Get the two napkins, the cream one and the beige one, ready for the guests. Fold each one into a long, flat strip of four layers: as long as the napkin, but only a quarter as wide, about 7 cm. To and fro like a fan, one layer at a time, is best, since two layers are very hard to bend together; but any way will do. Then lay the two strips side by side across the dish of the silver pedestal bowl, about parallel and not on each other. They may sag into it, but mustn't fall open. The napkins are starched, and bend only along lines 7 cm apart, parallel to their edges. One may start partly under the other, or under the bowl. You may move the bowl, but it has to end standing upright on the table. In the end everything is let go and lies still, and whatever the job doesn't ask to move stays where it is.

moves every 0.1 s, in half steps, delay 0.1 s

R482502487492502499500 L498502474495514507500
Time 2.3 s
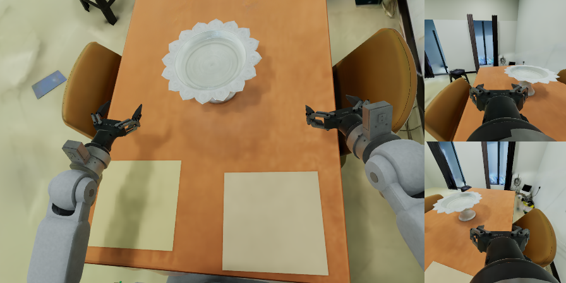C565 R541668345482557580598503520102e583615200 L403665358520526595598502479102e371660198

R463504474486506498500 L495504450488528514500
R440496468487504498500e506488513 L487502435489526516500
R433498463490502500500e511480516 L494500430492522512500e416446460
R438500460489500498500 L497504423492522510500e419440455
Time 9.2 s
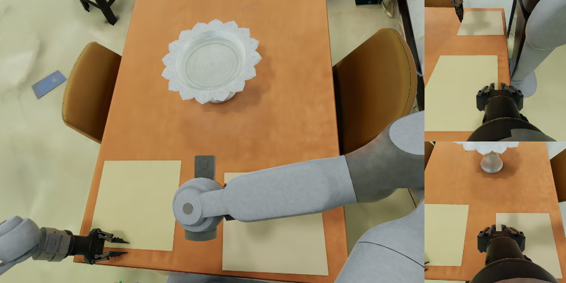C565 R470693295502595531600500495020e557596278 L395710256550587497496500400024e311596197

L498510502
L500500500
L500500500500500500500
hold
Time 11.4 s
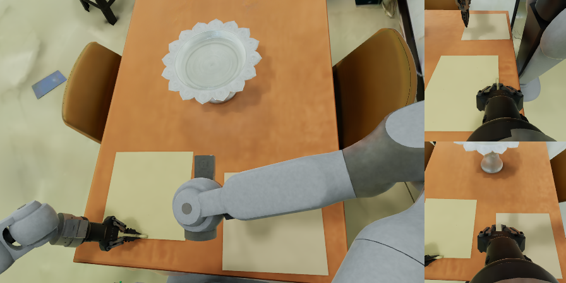C565 R470693295502595532600500496020e555591280 L408710266549587497495500400009e312607210

Re483464517 L556498545
L547498539
L538498532
L521486519494500501492
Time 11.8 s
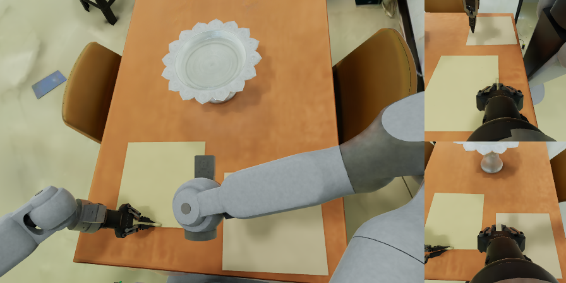C565 R470693295502595532600500496020e554589281 L416710273550587497495500400009e316619215

Re484470515 L508474511488500500492
Re482468515 L503458520480500499492
L502450526472500501492
L502448548468498502492
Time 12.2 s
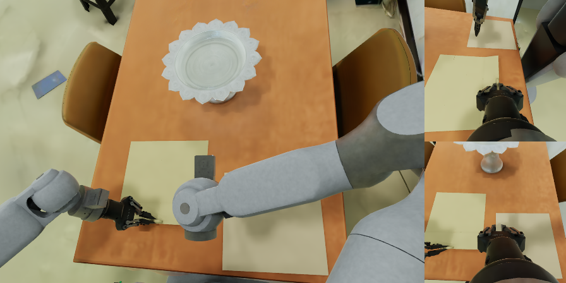C565 R470693295502595532600500496020e552585283 L418704275549586486495487401009e320624223

L504454558466498502492
L502468573464498502492e534506624
Re488480510 L501480577464498502492e528474639
Re487480508 L495494552478498504492
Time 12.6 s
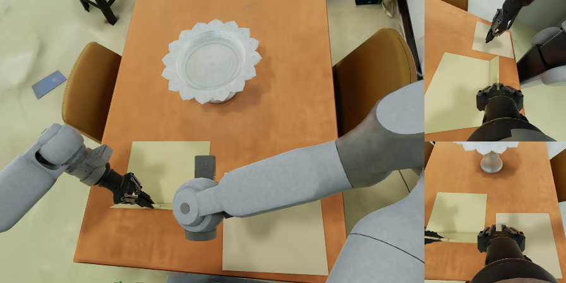C565 R470694295501595531600500495020e552585283 L420695285549580464495462408009e326627244

L494508548480498503492
L503512552472500501492
L497522567468500503492e547432632
L490532561466498506492e561424631
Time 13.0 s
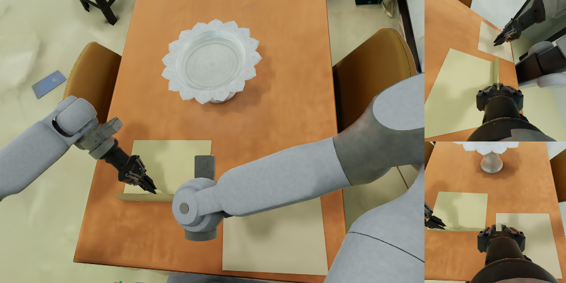C565 R470693295502595532600500495020e551583284 L421695295548571449494445417009e331620264

L484528539483498507514
L482518523497498507512
L495502505500500500510
hold
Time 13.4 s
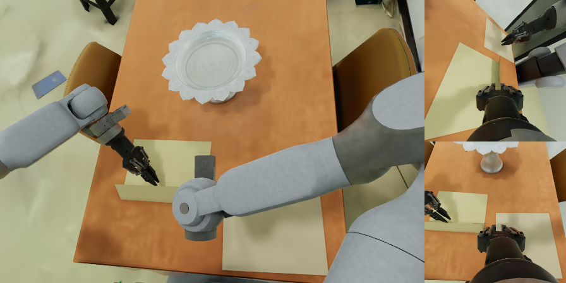C565 R470693295502595531600500495020e551582284 L419699301547567442497436424018e338612278

hold
hold
hold
L497492505503486508500
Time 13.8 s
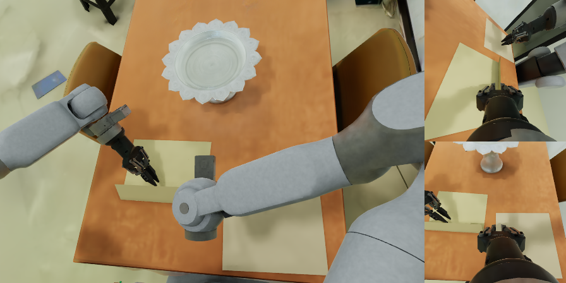C565 R470693295502595531600500495020e551582284 L419699301547567442497436424019e337611278

L492488510507472517500
L477482508507468519500
L474480502507470517500e456370504
L458484503508470521500e468346512
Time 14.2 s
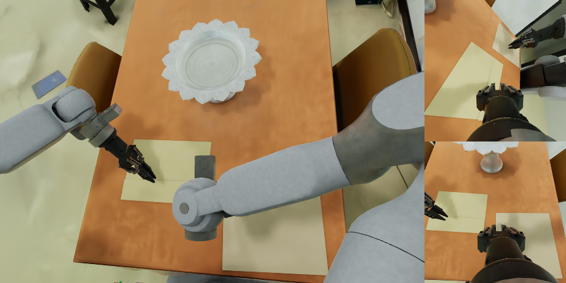C565 R470693295502595531600500495020e551582284 L417696304550573454518439423019e330603274

L449490499506468525500e476356500
L446496491506468523500
L455496485506470521500
L457498485506468521500e488418476
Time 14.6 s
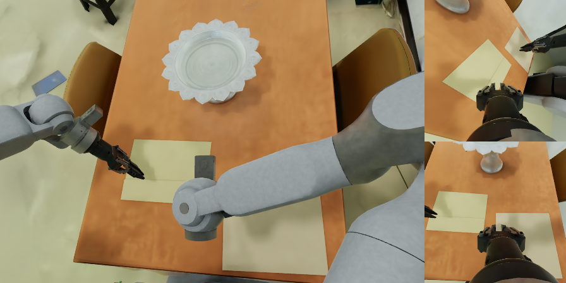C565 R470693295502595531600500495020e550582284 L407694306547584473549450429019e325576273

Re495492505 L459500487506470521500
Re493492505 L458504483505470519500
L460504482505468519500
L464506482505468519500
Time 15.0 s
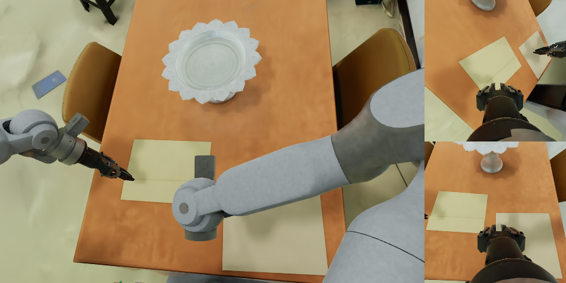C565 R470693295502595532600500495020e550581284 L399694305539591486569461440019e322566267

L466508481507470519500
L468512481507470517500
L471514483505468517500e496480487
R474506502 L471518485505468517500e510470508
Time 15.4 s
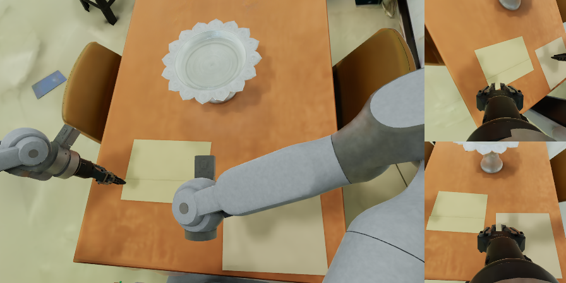C565 R470693295502595531600500495020e549582285 L391697303528596499587475457019e318565260

R450510505 L469522485506470521500
R439520509 L479524483505474517500
R445526510 L491522485504482511500
R454528506 L496518487501486508500e514496524
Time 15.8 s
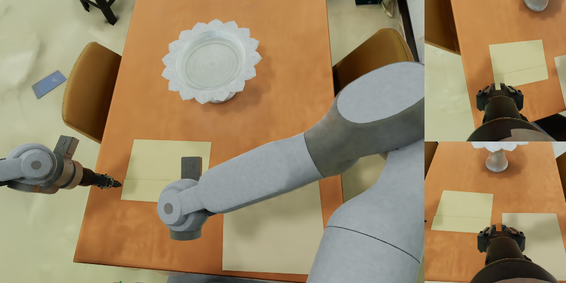C565 R461696296501595532600500496020e541585289 L385701302514599509596488476019e319562262

R463522506e467540510 L496514490501488506500e516494524
R472516505e480534503 L495512493501492506500
R482518503 L496512490499492506500
R490518504 L501510494501490506500
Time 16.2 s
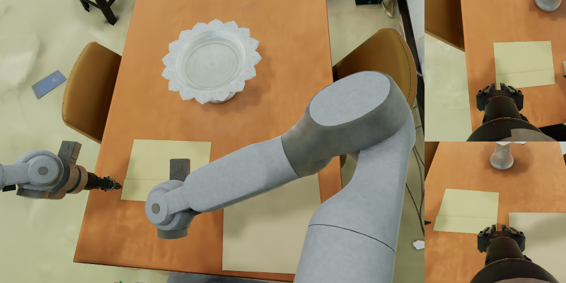C565 R455700296501595531600500496020e535591291 L384703301509599511598493484019e322561266

R494518503 L501508496501490506500
R496518501 L503506491501492506500
R496518501 L501506496501492506500
R496518503 L503508491501492504500
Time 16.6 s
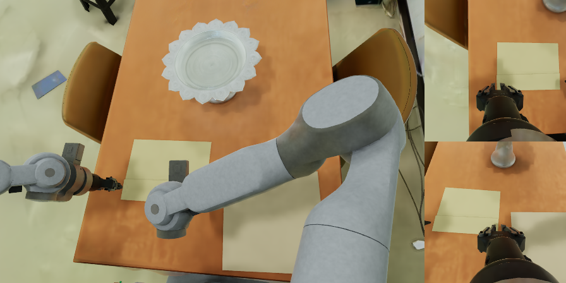C565 R453703297501595531600500496020e533594291 L384705301503599513600498491019e324562269

R496516503 L501506496501494504500
R498512500 L501504494
R500506500e502514498 L501502496
Re504510497 L499502496
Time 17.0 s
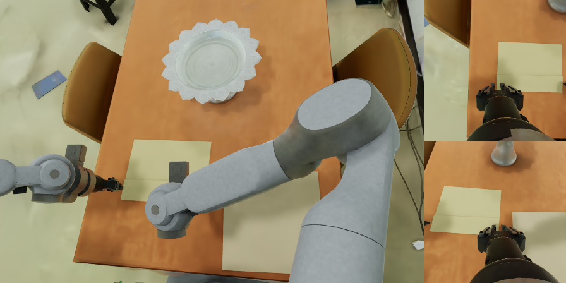C565 R453706297501595532600500496020e532595291 L384705301501599514600500495019e325562271

L499502496
L499502496
hold
hold
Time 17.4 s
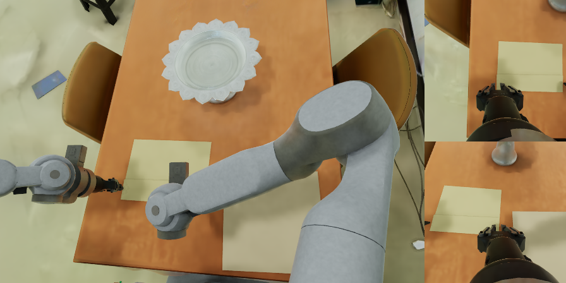C565 R453706296501595531600500496020e533596291 L384706300501599514600500495019e325563271

hold
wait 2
R499504496498504500500 L502504502
R499508492498506500500 L503508504500502500500
R499508492 L501506504
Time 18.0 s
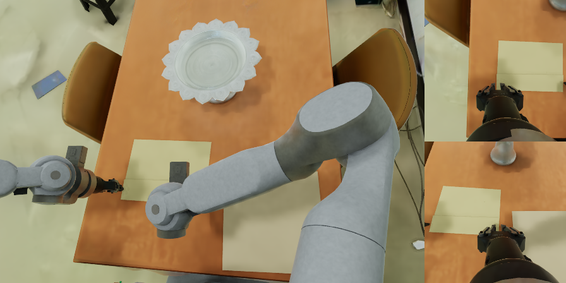C565 R453706296502595531600500494020e533597291 L384706300501599513600500494019e325563271

R496508490500504500500 L499506506500504500500
R496508489500506500500 L501508506
R496508489 L499506506500504502500
R496508490500502498500 L501506506
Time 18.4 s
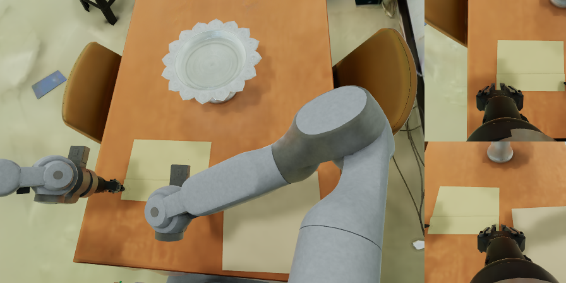C565 R453708295503595530599500490020e532599291 L384708300501599513600500492019e326563273

R496510490500504498500 L501508508502504500500
R496508490 L501508506
R499508494 L499508504
R499510496 L498508502
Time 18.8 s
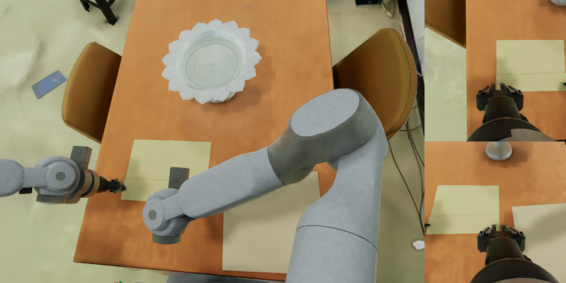C565 R452709294504595530599499488020e530601291 L385709301501599514599500490019e327564274

R497512496 L499508504
R498510498 L501508504
R498510498 L501510506
R500500500 L500500500
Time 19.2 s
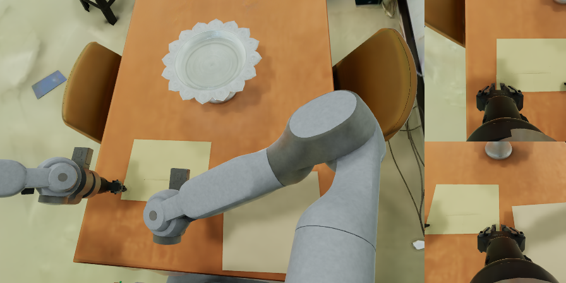C565 R452710293505595530599499487020e530601291 L385711301501599514599500490019e328565275

L500500500
L500498500
hold
R500500500500500500480 L500500500500500500481
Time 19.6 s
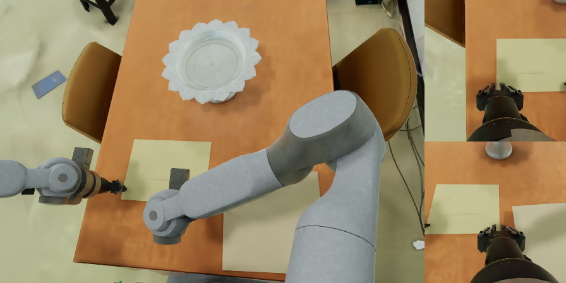C565 R452710293504595530599499488019e530601291 L385711301501599514599500490019e328565275

R500500500500500500480 L500500500500500500481
R502500498500500500489 L498500500500500500489
R502500500500500500492 L500500500500500500492
R500500500500500500492 L500500502500500500492
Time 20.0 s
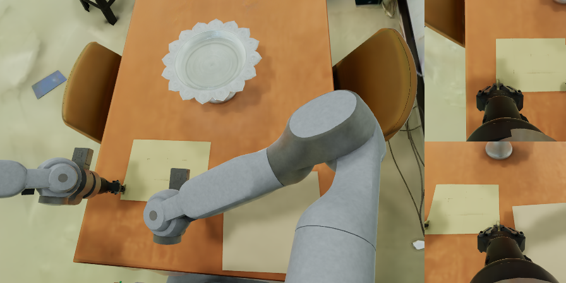C565 R452710293504595530599500488009e530601291 L385711301501599514599500490009e328565275

R500500500500500500492 L500500502500500500492
R502494500 L498494500
R502490500 L498490500
R502492500 L498492500
R500496500
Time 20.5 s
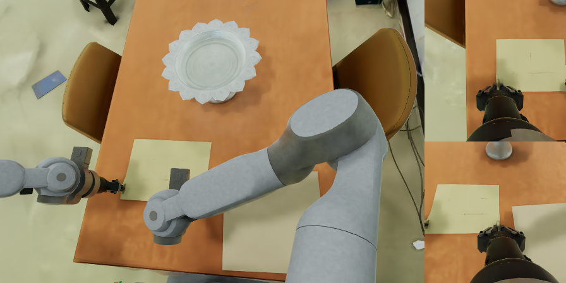C565 R452709293504595530599500488009e530601291 L385709301502599514599500490009e327564274

hold
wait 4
R500490500 L500492500
R496482503 L504482501
R497468507 L505470505
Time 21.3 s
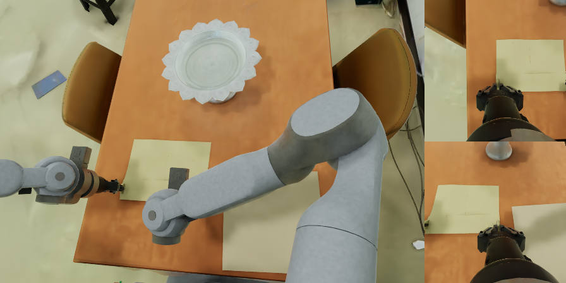C565 R452708293504595530599499488009e530600291 L385708301501599514599500490009e327563273

R497460509 L505462507
R498454514 L504456511
R499452516 L504454513
R499450520 L505452517
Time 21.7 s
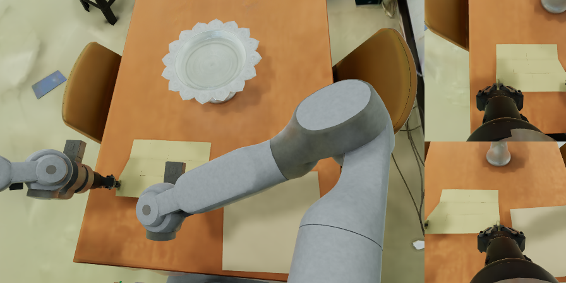C565 R452700295505595530599499488009e532595292 L385700303501599514599501490009e325560270

R499450520 L505452519e485492474
R500454524 L506456523e488494480
R502458526 L508458525
R502462526 L506464525
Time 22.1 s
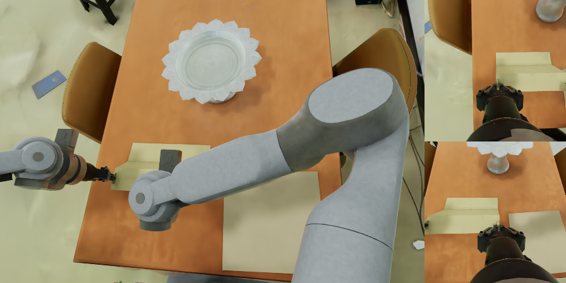C565 R453691299505595530599499488009e534590292 L385691306501599513599501490009e323557265

R500464524 L504468526
R496480515 L503480518
R497492507 L502492512
L503498504
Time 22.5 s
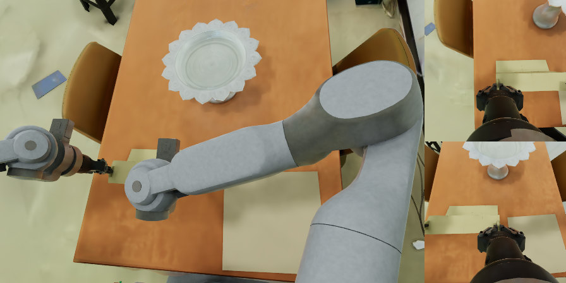C565 R453686302504595530599499488009e536586291 L386686309501599514599500490009e323555264

L503498504
L503498504
L503498504
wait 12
R501506508 L499506506
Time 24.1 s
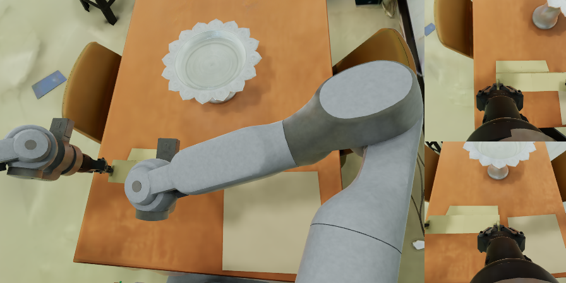C565 R453686302504595530599499488009e536586291 L386686310501599514599500490009e323555264

R504512513 L500512514
R507522519 L499522516
R507528517 L499526518
R507530519 L499526518
